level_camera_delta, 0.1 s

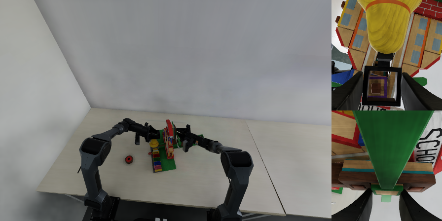R 105 726 504, -80 19 56, -5 -96 26, 30. L -35 739 485, 86 51 3, -16 22 96, 43. Camera 906, 2 72 69, 100 -3 0

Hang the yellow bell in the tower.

R502501501500501500489 L513491498498499497457
